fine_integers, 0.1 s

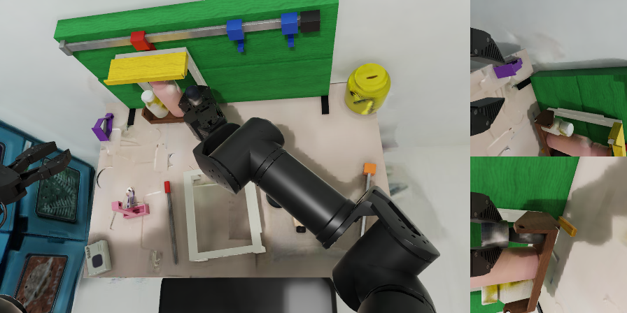R 555 63 137, 74 43 -51, -50 87 -1, 30. L 410 403 159, 73 -34 -59, -42 -91 0, 48. Camera 150 -205 829, 32 21 -93, 3 -98 -21
55510,6286,13737,-5578,20519,3028,2960,40987,40330,15911,25705,-5672,13124,4840

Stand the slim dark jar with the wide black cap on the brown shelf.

55502,6284,13444,-5563,20516,3008,0,40989,40309,15910,25720,-5652,13120,4892
